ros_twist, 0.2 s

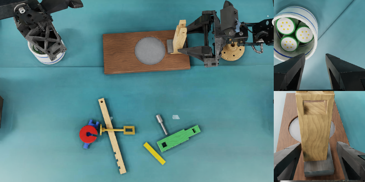R 209 -122 54, 2 96 -27, 100 -2 1, 43. L 170 235 120, 1 -2 -100, -75 -66 0, 26. Camera -157 4 837, 27 0 -96, 0 -100 0

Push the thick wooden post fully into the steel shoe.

right_twist: {linear: {x: 0.005, y: -0.003, z: 0.011}, angular: {x: 0.02, y: -0.02, z: 0.00}}
right_gripper: {position: 0.043}
left_twist: {linear: {x: 0.004, y: -0.014, z: -0.001}, angular: {x: -0.01, y: -0.05, z: -0.04}}
left_gripper: {position: 0.026}
